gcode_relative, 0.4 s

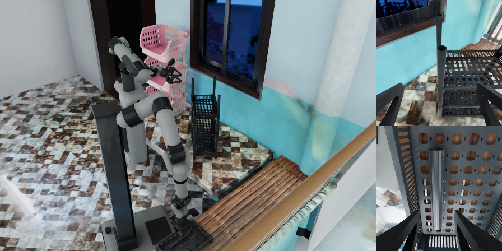R 87 -400 63, -8 -2 -100, 34 -94 -1, 41. L 417 439 499, 88 -33 -34, -35 -93 0, 89. Camera -291 -1429 1482, 31 76 -56, 93 -38 0

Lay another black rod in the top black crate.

T1 G91 G1 X-0.3 Y-0.2 Z22.5 A4.1 B-5.9 C1.1 S41.6
